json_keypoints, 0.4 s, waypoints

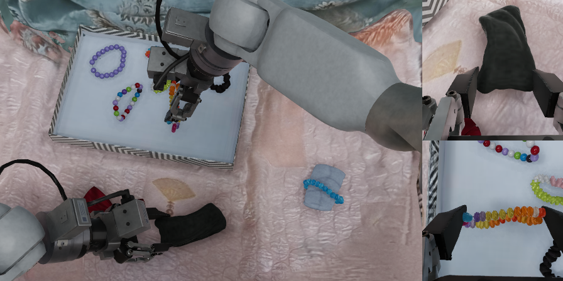R 599 64 64, 6 39 -92, 98 -19 -2, 76. L 377 80 22, 16 -74 -66, -97 -23 2, 52. Camera 106 29 1062, 38 -3 -92, -7 -100 0
{"right": {"points": [592.4, 17.3, 174.0, 551.9, 73.7, 64.9, 646.4, 55.0, 62.7]}, "left": {"points": [357.8, 168.9, 100.4, 341.4, 72.3, 22.3, 411.7, 88.6, 20.8]}}

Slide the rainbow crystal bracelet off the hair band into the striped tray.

{"right": {"points": [592.0, 21.0, 154.6, 573.6, 71.6, 43.7, 628.5, 60.2, 43.6]}, "left": {"points": [357.6, 169.5, 90.1, 360.5, 77.4, 11.5, 392.1, 84.5, 11.1]}}
